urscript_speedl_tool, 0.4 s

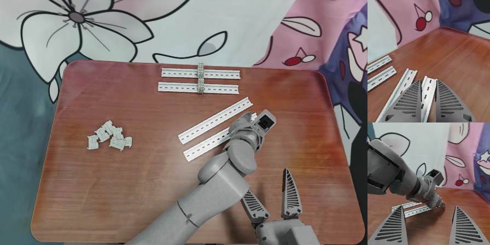R 229 562 53, -7 38 92, 100 -2 9, 119. L 281 701 253, 44 69 57, 73 8 -67, 35. Camera 724, 5 95 32, 100 -5 0

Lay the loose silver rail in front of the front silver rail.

speedl(in_tool([0.000, 0.000, 0.000, 0.00, 0.00, 0.00]), a=5) # right
rq_move(3) # right
speedl(in_tool([-0.001, -0.002, 0.002, -0.01, 0.00, 0.01]), a=5) # left
rq_move(146) # left
